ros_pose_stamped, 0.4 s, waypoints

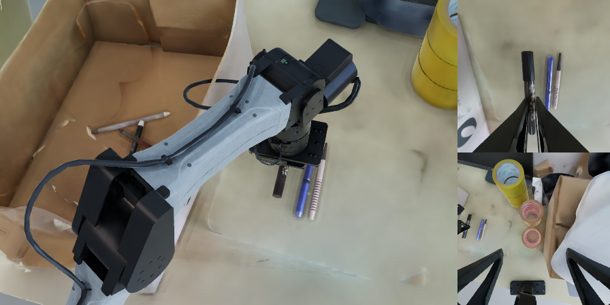R 274 -352 310, 50 1 -87, 0 -100 -1, 98. L 352 14 62, 8 4 -100, -20 -98 -5, 14. Camera 0 -1 855, 41 12 -90, 5 -99 -11
right_pose: {position: {x: 0.2736, y: -0.3519, z: 0.3100}, orientation: {x: -0.966, y: 0.002, z: -0.257, w: 0.003}}
right_gripper: {position: 0.0980}
left_pose: {position: {x: 0.3515, y: 0.0143, z: 0.0624}, orientation: {x: -0.994, y: 0.103, z: -0.037, w: 0.022}}
left_gripper: {position: 0.0136}

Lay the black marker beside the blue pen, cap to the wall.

right_pose: {position: {x: 0.2735, y: -0.3518, z: 0.3101}, orientation: {x: -0.966, y: 0.003, z: -0.258, w: 0.003}}
right_gripper: {position: 0.0982}
left_pose: {position: {x: 0.3521, y: 0.0043, z: 0.0204}, orientation: {x: -0.992, y: 0.114, z: -0.049, w: -0.007}}
left_gripper: {position: 0.0000}
